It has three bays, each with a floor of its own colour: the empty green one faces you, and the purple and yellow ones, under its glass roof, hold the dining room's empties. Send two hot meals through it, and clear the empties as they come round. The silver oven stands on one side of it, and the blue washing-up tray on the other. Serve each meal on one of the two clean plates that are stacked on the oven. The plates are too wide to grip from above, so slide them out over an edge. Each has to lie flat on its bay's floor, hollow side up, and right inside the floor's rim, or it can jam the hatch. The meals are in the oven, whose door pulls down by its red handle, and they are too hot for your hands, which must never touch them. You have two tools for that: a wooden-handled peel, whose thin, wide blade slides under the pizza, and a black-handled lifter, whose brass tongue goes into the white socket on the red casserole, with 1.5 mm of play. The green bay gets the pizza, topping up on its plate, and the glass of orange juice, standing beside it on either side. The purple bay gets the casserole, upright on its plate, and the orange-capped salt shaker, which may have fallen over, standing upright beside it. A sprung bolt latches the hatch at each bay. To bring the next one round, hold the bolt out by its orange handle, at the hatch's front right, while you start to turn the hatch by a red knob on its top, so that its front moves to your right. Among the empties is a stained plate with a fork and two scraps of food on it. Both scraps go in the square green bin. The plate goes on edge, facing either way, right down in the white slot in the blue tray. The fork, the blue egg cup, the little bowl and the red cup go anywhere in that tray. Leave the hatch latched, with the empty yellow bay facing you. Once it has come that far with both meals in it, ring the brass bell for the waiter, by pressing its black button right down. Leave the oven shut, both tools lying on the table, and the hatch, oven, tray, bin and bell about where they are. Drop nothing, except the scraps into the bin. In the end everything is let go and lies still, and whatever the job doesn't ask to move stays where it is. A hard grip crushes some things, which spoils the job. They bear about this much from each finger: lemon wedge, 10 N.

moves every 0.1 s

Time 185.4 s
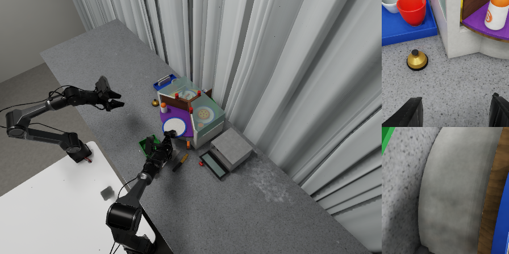C558 R478743387526551582517414548092 L418711424572561533543497410049

R498518495495500502500
R498518495495500502500
R500516500495500502500
R501515505495500502500
R503513510496500502500
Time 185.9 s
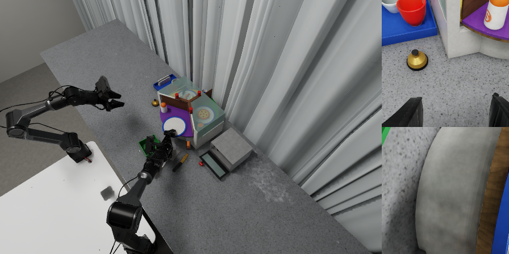C558 R479743388526551582517414548093 L418711424572561533543497410049

R503512511495500502500
R503511511495500502500
R503511511495500502500
R503510511496500502500
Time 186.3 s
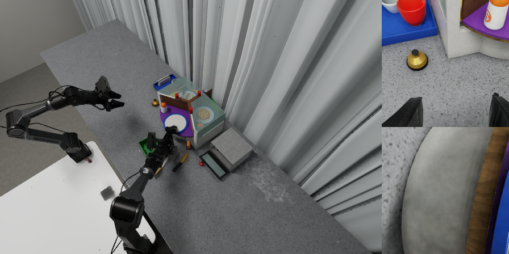C558 R480743394526551582517414548093 L418711424572561533543497410049

R503510512496500501500
R503509512496500501500
R503508511496500501500
R502507511496500501500
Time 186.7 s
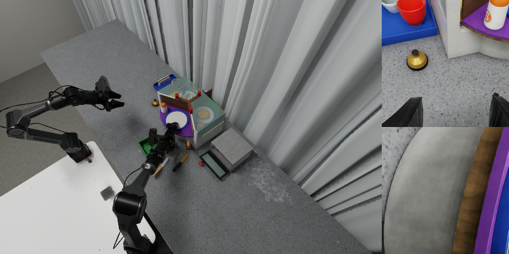C558 R481743399526550583517414547093 L418711424572561533543497410049

R502507511496500501500
R502507506496500501500
R501507501496500501500
R499494497496500501500
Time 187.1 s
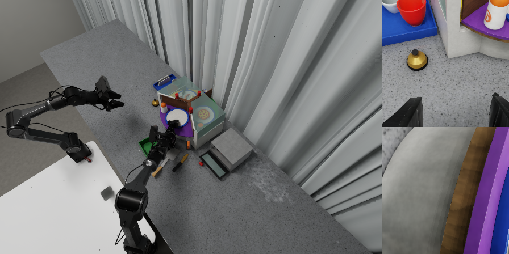C558 R482743402525551582518414548093 L418711424572561533543497410049

R499482496496500501500
R498482492496500501500
R497484489
R497484488
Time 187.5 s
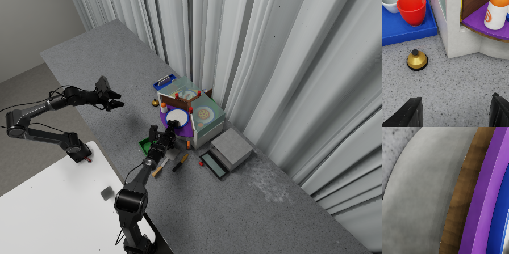C558 R481743401524556579519417553093 L418711424572561533543497410049

R498483488
R498482489
R498482489
R498481491502500499500
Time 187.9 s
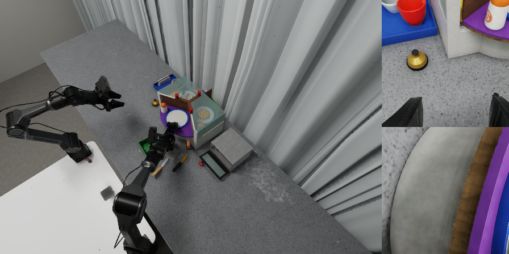C558 R481742398524557578520418554093 L418711424572561533543497410049

R499481494
R500481497
R500482498503500499500
R500482498503500499500
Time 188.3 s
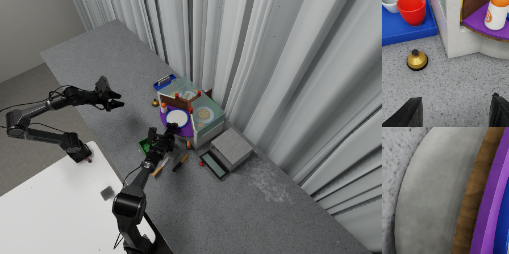C558 R480742397524558578520419555093 L418711424572561533543497410049

R500482498503500499500
R500484499503500499500
R501488501
R501493501
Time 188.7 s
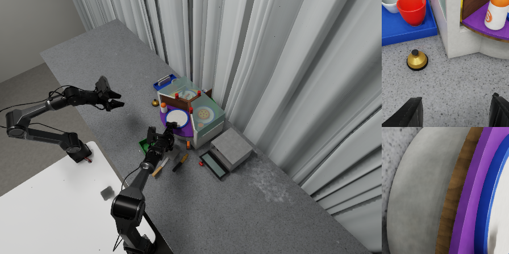C558 R480739396524556579519417553093 L418711424572561533543497410049

R501496501
R501498501
hold
hold
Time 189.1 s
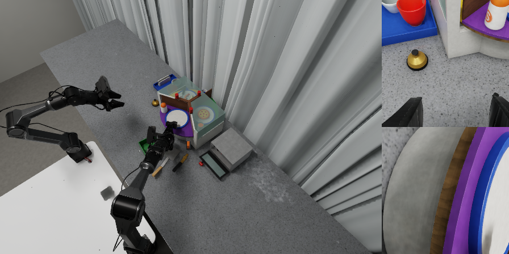C558 R480738396525556579519417553093 L418711424572561533543497410049

hold
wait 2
R497498488500501501500
R494496475501502502500
R495499469503506508500
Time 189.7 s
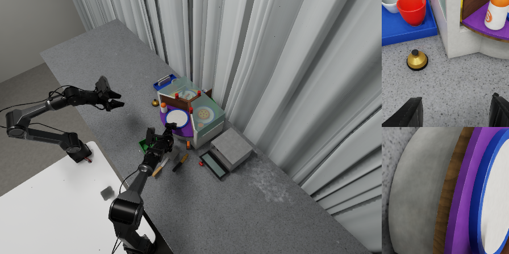C558 R479736392525556579521417552093 L418711424572561533543497410049

R498502471506509513500
R502504474508512517500
R505505475510514519500
R506506476510515520460
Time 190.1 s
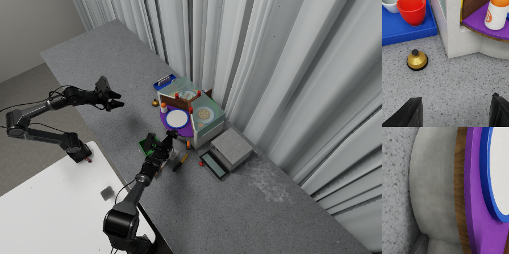C558 R480736382526553581540418541086 L418711424572561533543497410049

R506506476511515520460
R506507477511516520461
R506508478511516520480
R506508479510516520492
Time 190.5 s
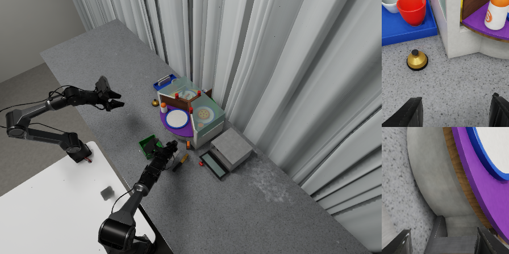C558 R481737374529549582561424523041 L418711424572561533543497410049

R505509480510515519500
R505510482510515519500
R505511484510516519500
R505511486510516519500
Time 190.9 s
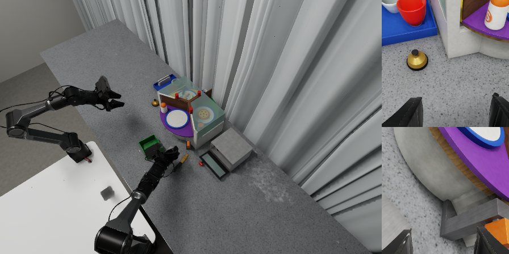C558 R482738367534545583577436503041 L418711424572561533543497410049

R505512487510516519500
R503513487510515518500
R501515488510514518500
R499517487509514519500
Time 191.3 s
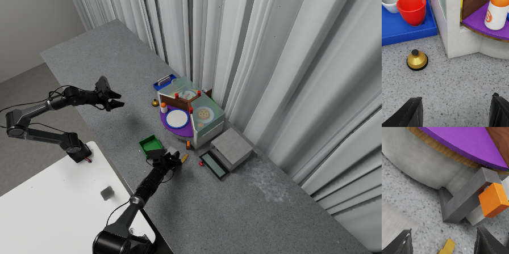C558 R483739362540541582586453482041 L418711424572561533543497410049

R498519486508514519500
R499522483507515519500
R499525481506515519500
R499527481505514517500
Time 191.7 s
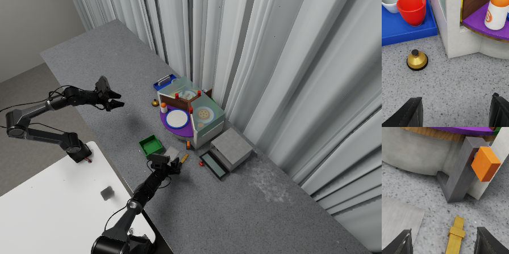C558 R483743356545541579589473463041 L418711424572561533543497410049

R498526483504512515500
R498525485502510512500
R498521490500507508500
R499517491500506507500
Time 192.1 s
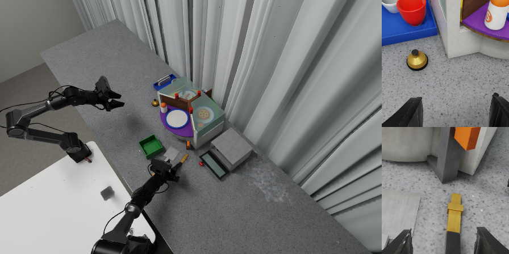C558 R482747351549542577587487452041 L418711424572561533543497410049

R499514491501506506500
R499514491501505506500
R499515491500505506500
R499515491500505505500
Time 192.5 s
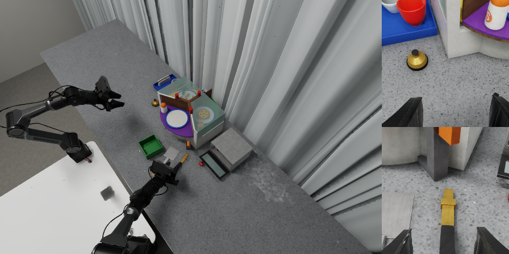C558 R483747348552540575583496445041 L418711424572561533543497410049

R499515491500505505500
R499515493499504504500
R499515497497502503500
R498515499496500501500
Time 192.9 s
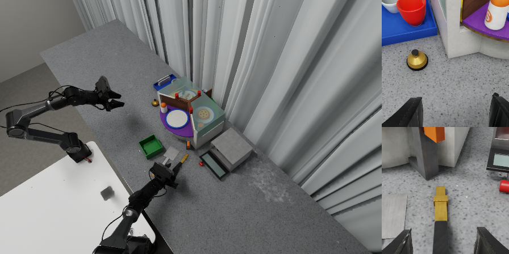C558 R483747346554540574580502440041 L418711424572561533543497410049

R497515500495498500500
R497514501495498499500
R497515501495498499500
R497514501495498499500
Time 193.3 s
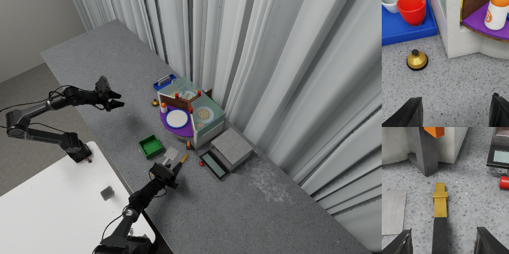C558 R483749346554541573580501440041 L418711424572561533543497410049

R498510501496498500500
R499505501
R499503500
R498502501
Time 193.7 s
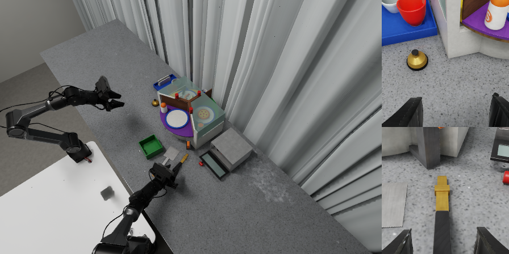C558 R482750346553542573581499441041 L418711424572561533543497410049

R499502500
R499501500
hold
hold
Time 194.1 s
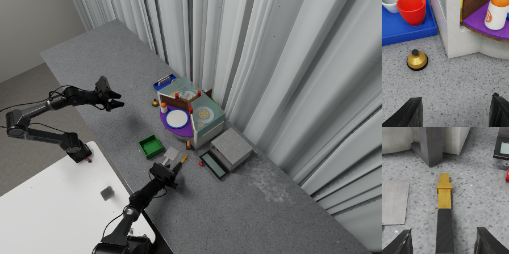C558 R482750346553543573581499442041 L418711424572561533543497410049

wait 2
R506505505502501499500
R510510509
R512512511503502499500
R511507509503502498500
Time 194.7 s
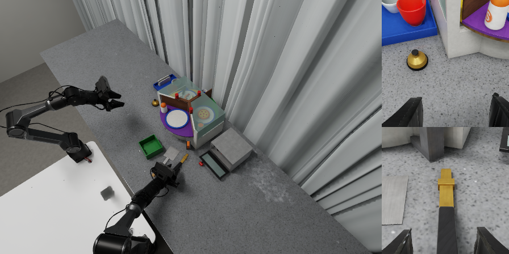C558 R483755349552544573582500442041 L418711424572561533543497410049

R510504507503502498500
R510502505503502498500
R509501505503502498500
R508499505503502498500
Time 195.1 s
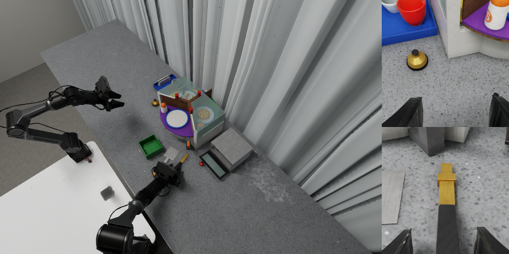C558 R484759351552545573582499443041 L418711424572561533543497410049

R507498504503502498500
R507498504503501498500
R506497504503501498500
R506494503503501498500
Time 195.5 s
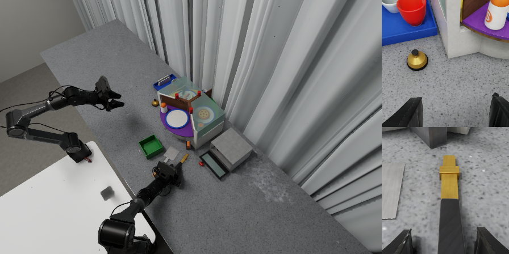C558 R484761351551546573582499443041 L418711424572561533543497410049

R506491502504502498500
R506490501504502498500
R506490501504502498500
R506490501504502498460
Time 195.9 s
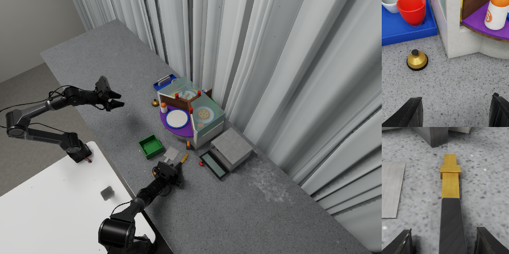C558 R485761352551546573583499444033 L418711424572561533543497410049

R507490501504503498460
R506491501503502498474
R504493501503502499487
R503494501502502500487
